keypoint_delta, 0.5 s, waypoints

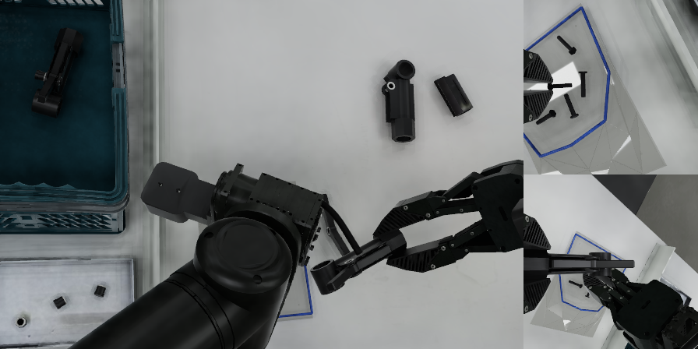R 333 727 146, -61 77 -17, -49 -19 85, 30. L 211 827 119, 22 97 -9, 38 0 92, 7. Camera 846, 23 93 28, 97 -24 0

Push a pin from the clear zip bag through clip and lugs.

R500500500485494525514506474 L500493500498500492503500506
